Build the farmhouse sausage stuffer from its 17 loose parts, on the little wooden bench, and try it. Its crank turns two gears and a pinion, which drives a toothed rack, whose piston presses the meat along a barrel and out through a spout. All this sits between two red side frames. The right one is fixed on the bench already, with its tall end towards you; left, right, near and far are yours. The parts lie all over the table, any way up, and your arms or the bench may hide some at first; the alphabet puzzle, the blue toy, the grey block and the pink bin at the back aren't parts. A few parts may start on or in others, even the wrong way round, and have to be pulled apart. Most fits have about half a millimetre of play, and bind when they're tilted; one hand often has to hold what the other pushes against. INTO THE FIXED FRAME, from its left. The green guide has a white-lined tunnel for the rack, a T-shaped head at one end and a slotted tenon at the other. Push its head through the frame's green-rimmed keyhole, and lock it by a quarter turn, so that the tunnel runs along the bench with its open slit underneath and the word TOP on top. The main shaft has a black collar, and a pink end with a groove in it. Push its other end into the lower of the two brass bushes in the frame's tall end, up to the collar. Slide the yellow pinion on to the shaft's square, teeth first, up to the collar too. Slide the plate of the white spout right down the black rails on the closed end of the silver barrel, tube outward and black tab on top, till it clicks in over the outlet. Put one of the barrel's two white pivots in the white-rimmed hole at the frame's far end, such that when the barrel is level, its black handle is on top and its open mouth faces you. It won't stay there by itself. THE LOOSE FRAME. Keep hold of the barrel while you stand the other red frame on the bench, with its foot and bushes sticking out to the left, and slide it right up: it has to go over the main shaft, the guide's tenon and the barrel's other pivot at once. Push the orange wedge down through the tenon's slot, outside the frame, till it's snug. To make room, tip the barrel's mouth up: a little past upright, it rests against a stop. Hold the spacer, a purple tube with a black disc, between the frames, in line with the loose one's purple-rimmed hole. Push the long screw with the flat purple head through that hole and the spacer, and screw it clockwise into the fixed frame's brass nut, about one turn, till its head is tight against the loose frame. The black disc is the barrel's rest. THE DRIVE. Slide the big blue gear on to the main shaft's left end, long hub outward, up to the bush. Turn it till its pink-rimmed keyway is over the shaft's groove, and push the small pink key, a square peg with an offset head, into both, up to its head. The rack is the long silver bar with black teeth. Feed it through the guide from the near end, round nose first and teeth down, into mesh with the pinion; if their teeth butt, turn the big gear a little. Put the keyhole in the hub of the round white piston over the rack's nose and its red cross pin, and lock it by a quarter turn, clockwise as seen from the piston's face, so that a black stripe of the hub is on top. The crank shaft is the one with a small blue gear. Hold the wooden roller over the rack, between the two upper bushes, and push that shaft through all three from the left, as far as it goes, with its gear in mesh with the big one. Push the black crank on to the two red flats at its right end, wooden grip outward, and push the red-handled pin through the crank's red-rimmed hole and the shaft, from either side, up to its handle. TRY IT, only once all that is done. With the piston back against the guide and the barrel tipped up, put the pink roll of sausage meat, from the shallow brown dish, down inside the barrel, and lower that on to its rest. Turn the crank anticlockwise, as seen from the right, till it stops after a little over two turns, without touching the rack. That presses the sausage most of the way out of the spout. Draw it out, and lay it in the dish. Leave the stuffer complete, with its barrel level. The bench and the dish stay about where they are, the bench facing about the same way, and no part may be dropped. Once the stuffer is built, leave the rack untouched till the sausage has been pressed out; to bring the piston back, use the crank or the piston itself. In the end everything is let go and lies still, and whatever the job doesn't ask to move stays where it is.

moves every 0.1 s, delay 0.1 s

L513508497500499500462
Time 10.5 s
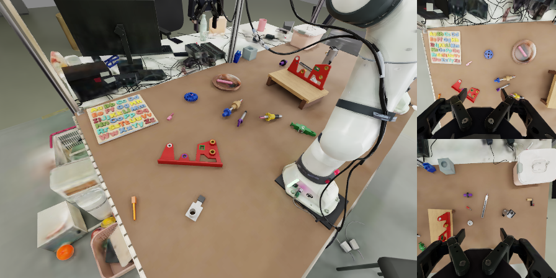C550 R727550598504600502582496558088e802504511 L506565446500600497580502560088e587511362

L525515494500498500462
L537521491501498500465
L534515492501498501476
L539515490502497501486
L542516488502496502500
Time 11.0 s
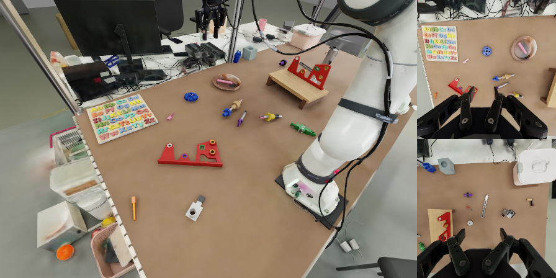C550 R727550598504600502582496558088e802504511 L512571445501600496580502560052e591508359

L547520487502496502500
L539516489502496502500
L540517488502496502500
L541518488502496502500
L544521487502496502500
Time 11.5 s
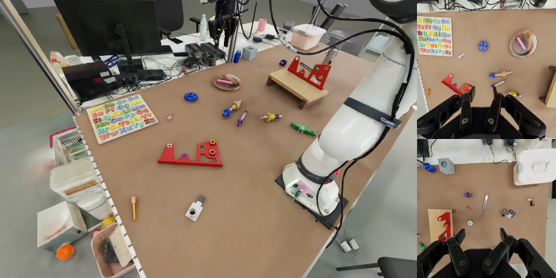C550 R727550598504600502582496558088e802504511 L525578442501600496578502562050e599504351

L536515490502497502500
L538516490503497502500
L539517490503496501500
L544520489503496501500
L537515491503496501500
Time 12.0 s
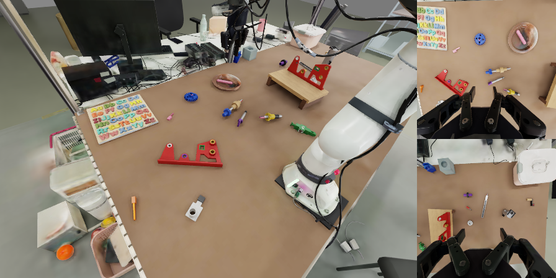C550 R727550598504600502582496558088e802504511 L537586438500600496577502564050e606502345

L539515491503496501500
L540516491503496501500
L545520491504496501500
L537515493504496501500
L538516492504496501500
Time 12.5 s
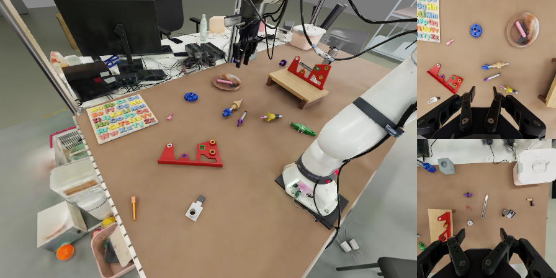C550 R727550598504600502582496558088e802504511 L549593434500600496575503566050e612501338

L539516492503496501500
L544519491503495501500
L536514493503496501500
L537515493504496501500
L539516492504496501500
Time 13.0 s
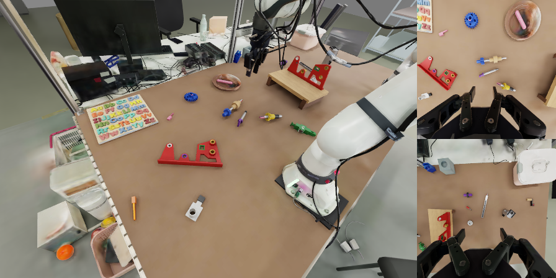C550 R727550598504600502582496558088e802504511 L562601431500600496573503568050e617501333

L544519491504496501500
L536515493504496501500
L537515493504496501500
L538516492504496501500
L543519492503496501500
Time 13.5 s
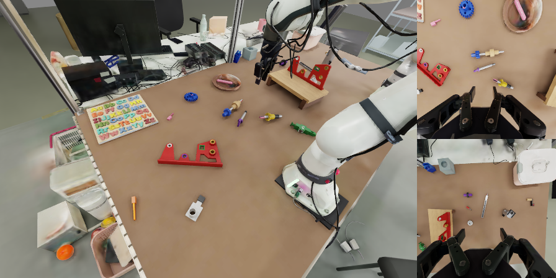C550 R727550598504600502582496558088e802504511 L574608428500600497571502570050e621501328

L535514494503496501500
L536515493504496501500
L537516493504496501500
L542519491504496501500
L534514493503496501500
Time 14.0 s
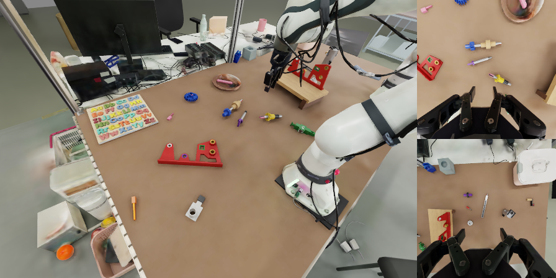C550 R727550598504600502582496558088e802504511 L586615425500600497569502572050e625502323

L535515493504496501500
L537516493504496501500
L542519492504496501500
L534514494503496501500
L535515494503496501500
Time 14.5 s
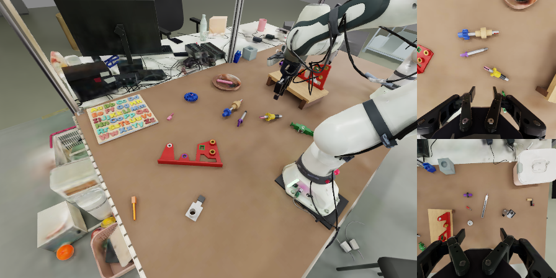C550 R727550598504600502582496558088e802504511 L599623421499600497567502574050e627503320

L536516494504496501500
L541519492504496500500
L533515493504496500500
L534515493504496501500
L536516493504496501500
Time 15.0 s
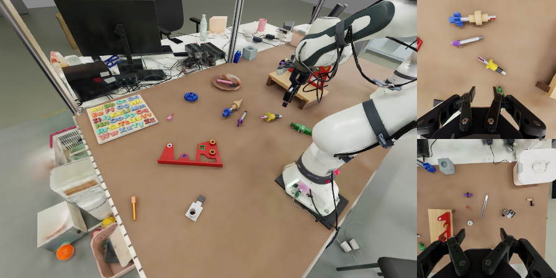C550 R727550598504600502582496558088e802504511 L611630418500600498565502576050e628503318

L541519492504496501500
L533515494503496501500
L534516494503496501500
L536518494503496500500
L542523493503496500500
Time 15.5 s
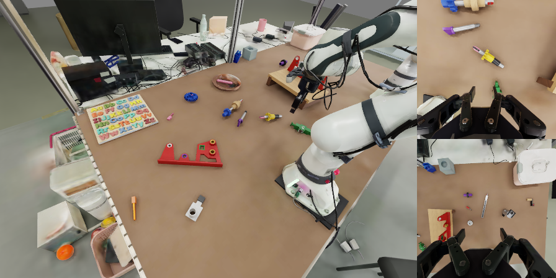C550 R727550598504600502582496558088e802504511 L623636415498600499563502578050e629503317

L535519495502496499500
L536520495502496499500
L539521495502496499500
L542523494502496499500
L537520494502497499500
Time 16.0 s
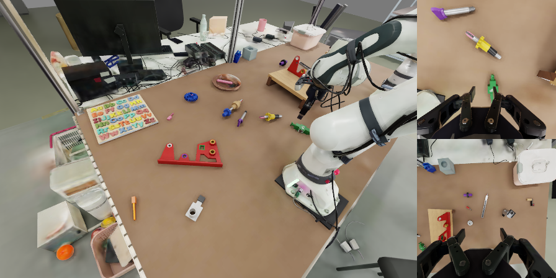C550 R727550598504600502582496558088e802504511 L634643412498600500561501579050e629503320

L533518494501497499500
L529516496501497499500
L527514497502496499500
L526512497502497498500
L523510498502497498500
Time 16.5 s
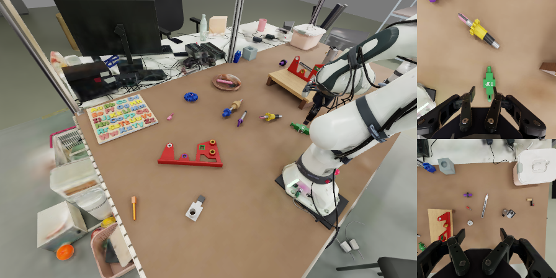C550 R727550598504600502582496558088e802504511 L643649409497600500559501581050e629502326

L521508499502497498500
L519507499501497499500
L518506499
L518506500
L517505501
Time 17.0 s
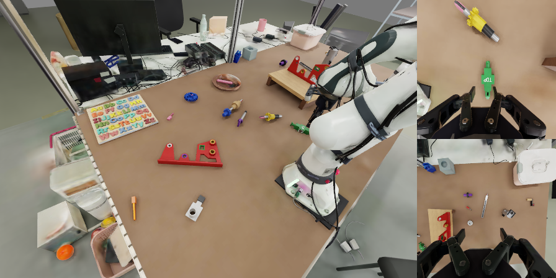C550 R727550598504600502582496558088e802504511 L648652407497600500558501582050e629502329

L515503503e504501506
L512502504e504501504
L509500505
L508499506502498498500
L508499506502498498500
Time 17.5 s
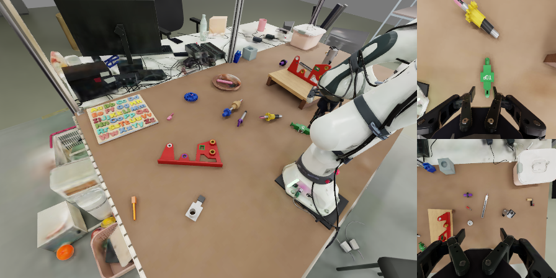C550 R727550598504600502582496558088e802504511 L650654406497600500558502581050e630502330

L508499506502498498500
L508499505
L508499505
L508499505
L507499505
L507499505
L507499505
L507499504
L508499504
L507499504
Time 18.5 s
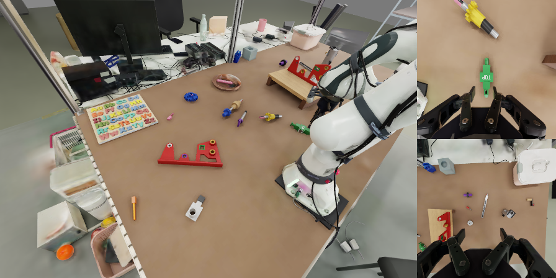C550 R727550598504600502582496558088e802504511 L650654407498600501557501582050e630502330

L506499504
L506499503
L505499503
L505499503
L505499503
L505499503
L505499503
L505500503
L504500502
L502500501
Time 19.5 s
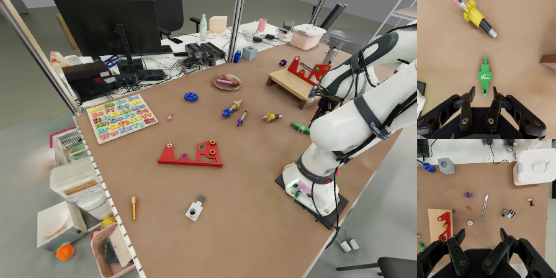C550 R727550598504600502582496558088e802504511 L651653408498600502557499582050e630502331

hold
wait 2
L500511500499501500500
L500520499
L499526498498502500500
L499525497498502500500
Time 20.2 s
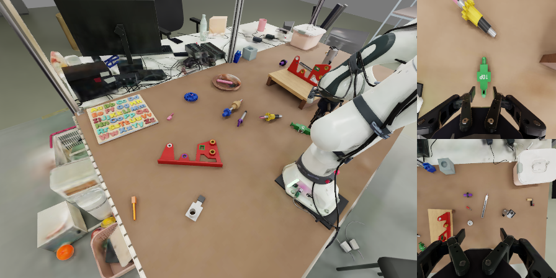C550 R727550598504600502582496558088e802504511 L652655408498600502557499582050e630502334

L500523497
L500520497
L500517497
L500515496
L500514496
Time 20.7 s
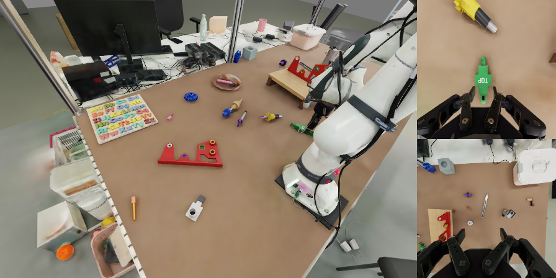C550 R727550598504600502582496558088e802504511 L651662408498600501558500581050e625503348

L501510496
L500509497
L499509498
L498508500
L498506500
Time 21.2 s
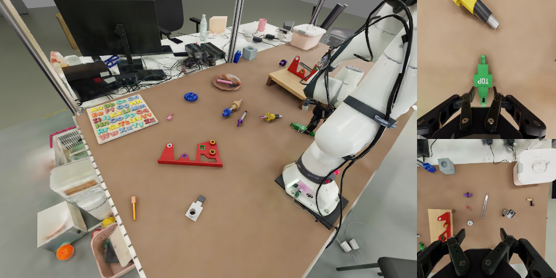C550 R727550598504600502582496558088e802504511 L652666408499600501558500581050e620504355

L500504499
L500503498
hold
L499501499500502502460
L499500499500502502460
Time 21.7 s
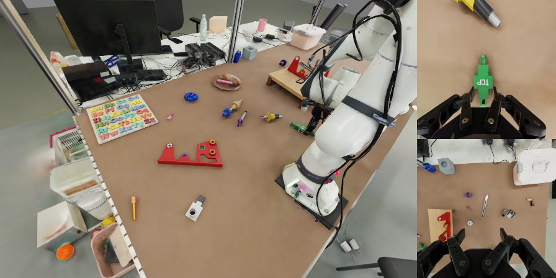C550 R727550598504600502582496558088e802504511 L652667408500600500557500582048e617505358

L498500500500502502460
L498501499500502502464
L498501499500502502474
L498501499500502502475
L498501499500501502475
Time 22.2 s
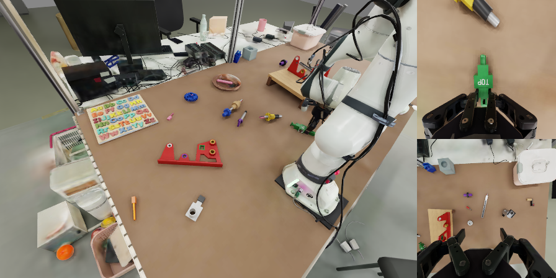C550 R727550598504600502582496558088e802504511 L652667408500600500558500582025e617505359

L498501499500501502475
L498501498
L498501498
L498501498
L498501498
L498501498
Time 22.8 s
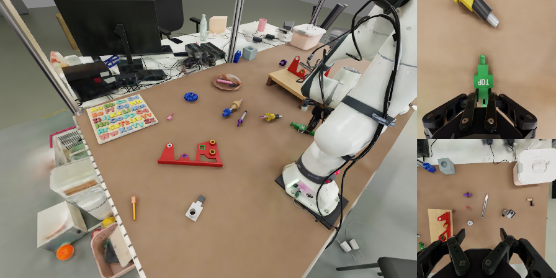C550 R727550598504600502582496558088e802504511 L652667408500600501558500582025e617505359

L497501498
L497501498
L497501498
L497501498
L497501498
L497501498
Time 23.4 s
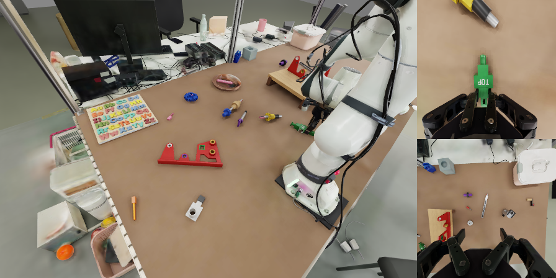C550 R727550598504600502582496558088e802504511 L652667408499600501558500581025e618505359

L497501498
L497501498
L497501498
L497501498
L497501498
L497501498
L497501498
L497501498
L498492498
L498484497
L496466498
L490449499501503504490e556493391
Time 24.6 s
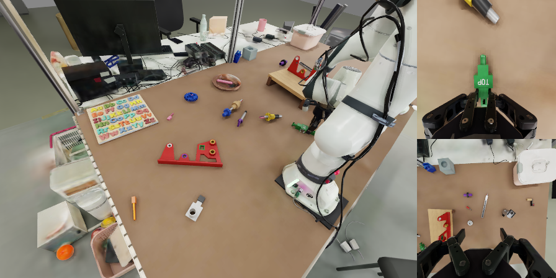C550 R727550598504600502582496558088e802504511 L654666407502600499556500583025e620504355

L488431501503504505490e554499367
L492416504505505504490e546508356
L495430506507505503490
L495431504507504502490
L493433499504502501490
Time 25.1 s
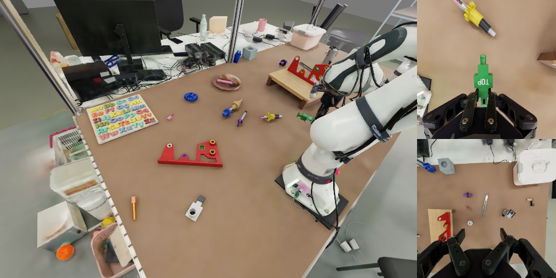C550 R727550598504600502582496558088e802504511 L653647408499600498557502582025e632503324

L494451497
L496468498
L497485496
L499495495
L499498495499502498490
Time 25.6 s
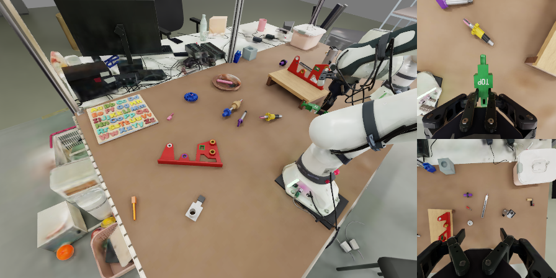C550 R727550598504600502582496558088e802504511 L652632409497600501557501582025e634508306

L499499495499502498490
L500499495499502498490
L500499496499502498490
L500499496499502498490
L500499496499502498490
L500499496
L500499496
L499498497
L498498498
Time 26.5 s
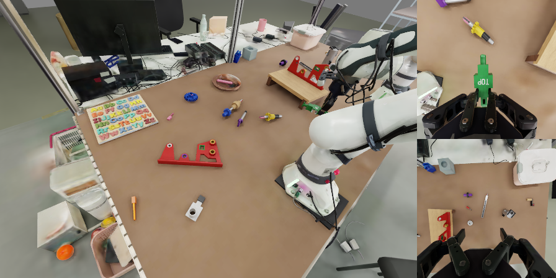C550 R727550598504600502582496558088e802504511 L652633408498600500558501581025e634508306

L497498499
L496499500
L496500500
L496500500
L497500500
L497500499e501501497
L497500499500502501490e499500499
L499500498499504502490e496498502
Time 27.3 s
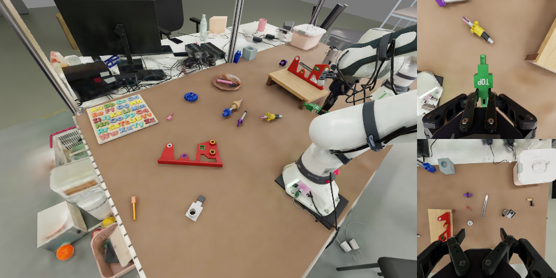C550 R727550598504600502582496558088e802504511 L652632407499600500559501581025e634508305

L500499496498507503490e492496506
L501499496496510505490e488493511
L501499496495513506490e484490518
L502500498494515507490e482487527
L502501500493517508490e479485535
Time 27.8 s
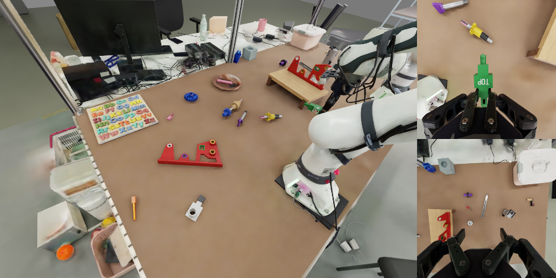C550 R727550598504600502582496558088e802504511 L652631406494600498567505574025e631507306

L501503502492519509490e479484542
L499504505491520511490e480485548
L497506508491521512490e482486553
L494507513492521514490e484488557
L491509518493522516490e487490561
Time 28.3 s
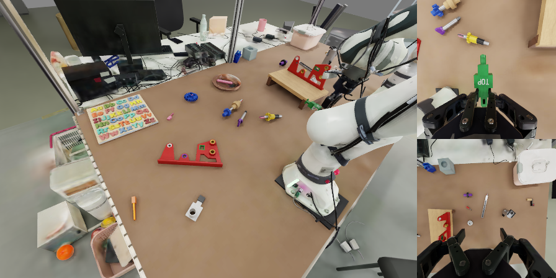C550 R727550598504600502582496558088e802504511 L650631406480598494582520554025e624503316

L488510524494522518490e491493564
L487512530495523520490e496496566
L485513536496523521490e502500568
L484514543498523523490e508504568
L483514549500524524490e514507567
